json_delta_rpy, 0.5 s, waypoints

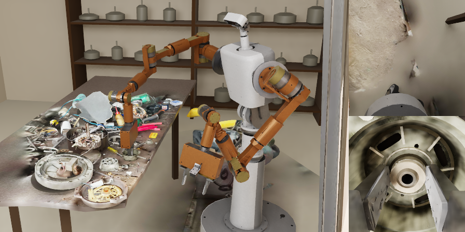R 572 18 21, -1 0 -100, -47 -88 0, 24. L 429 457 61, 26 1 -97, 62 -77 16, 84. Camera 954 1676 832, -32 -88 -34, -94 34 0

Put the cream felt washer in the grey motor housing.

{"right": {"position": {"x": 0.7, "y": -0.4, "z": -5.2}, "rotation": {"roll": -0.2, "pitch": -0.3, "yaw": 0.4}, "grip": 0.25}, "left": {"position": {"x": -0.1, "y": 0.2, "z": -0.1}, "rotation": {"roll": 0.0, "pitch": 0.0, "yaw": -0.1}, "grip": 0.99}}
